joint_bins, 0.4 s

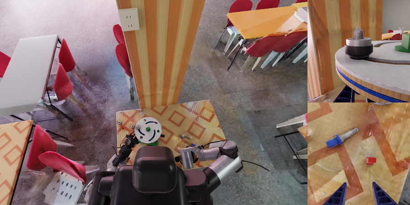R joints -56 -70 98 -136 -28 87 67, 210 -326 113, 25 -42 -87, -86 -51 0, 37. L joints 4 28 -31 -83 14 -41 86, 389 114 203, 84 -51 20, -51 -86 -1, 16. Camera 37 -32 1314, 48 2 -88, 0 -100 -2

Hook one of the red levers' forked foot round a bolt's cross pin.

133 129 130 133 133 125 132 89 128 128 128 128 128 128 128 0
